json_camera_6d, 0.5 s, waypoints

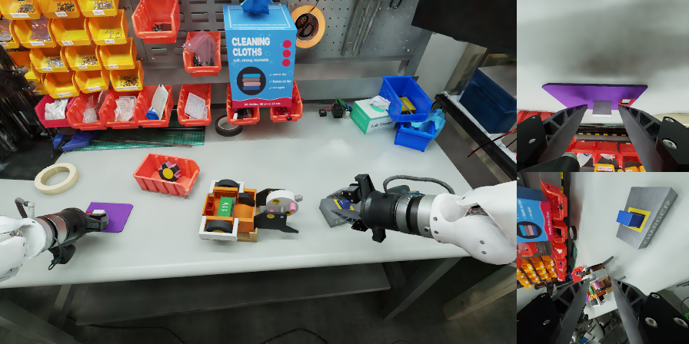R 169 75 637, -58 -2 81, 34 90 27, 32. L -435 116 765, 4 -4 100, -100 -4 4, 46. Camera 658, 0 -69 -73
{"right": {"position": [0.169, 0.075, 0.637], "rotation": [0.734, -0.437, 0.520, 0.345, 0.899, 0.269], "gripper": 0.032}, "left": {"position": [-0.435, 0.116, 0.765], "rotation": [-0.040, 0.998, 0.046, -0.998, -0.042, 0.038], "gripper": 0.046}}

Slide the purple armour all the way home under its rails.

{"right": {"position": [0.169, 0.075, 0.637], "rotation": [0.735, -0.436, 0.519, 0.344, 0.900, 0.268], "gripper": 0.032}, "left": {"position": [-0.435, 0.114, 0.773], "rotation": [-0.042, 0.998, 0.047, -0.998, -0.044, 0.040], "gripper": 0.046}}
